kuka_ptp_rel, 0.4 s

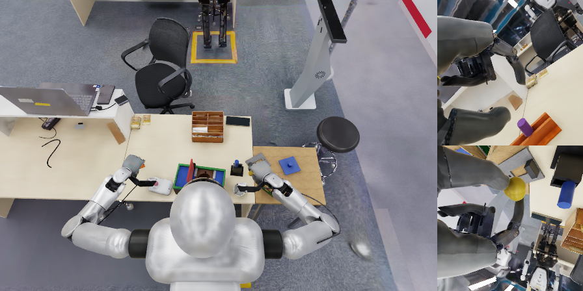R joints -24 -46 44 -112 40 23 15, 390 -214 183, 22 3 -97, 86 46 21, 24, tips 44 129 100, 42 158 117, 15 109 55, -1 115 59, -24 114 57. L joints -21 57 -34 -97 -55 -15 -2, 429 384 166, 36 26 -90, -86 47 -21, 38, tips 43 -118 96, 45 -153 129, 17 -105 64, 1 -110 63, -23 -110 63. Camera -118 -38 1402, 48 0 -88, 1 -100 0

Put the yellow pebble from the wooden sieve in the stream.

R: PTP_REL {A1 -2.57, A2 11.74, A3 0.46, A4 -5.87, A5 -1.35, A6 8.35, A7 15.89}
R: GRIP(0.0)
L: GRIP(40.1)
